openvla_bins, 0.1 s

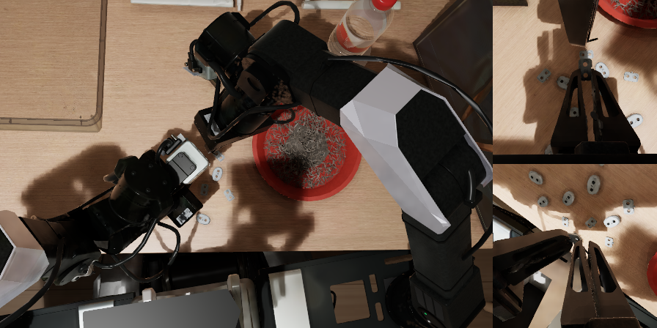R -48 -26 763, -45 44 78, 75 -30 60, 3. L -74 4 769, 48 -40 78, 67 74 -3, 8. Camera 850, 8 -11 -99

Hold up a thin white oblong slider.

127 129 128 122 133 138 0 128 128 128 128 128 128 7
